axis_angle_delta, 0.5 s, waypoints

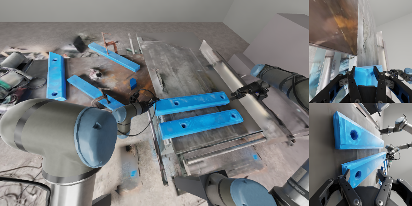R 502 -707 94, -3 80 -60, -4 60 80, 88. L 562 -143 55, 47 -77 -42, 2 -47 88, 61. Camera 151 8 705, 52 -18 -84, -19 -98 9

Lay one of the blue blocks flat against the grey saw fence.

right position: -0.4 1.4 1.0; rotation: -0.24 -0.76 0.60 24.1
left position: 0.0 -1.6 0.0; rotation: 0.08 -0.28 -0.96 0.1; gripper: 2.1
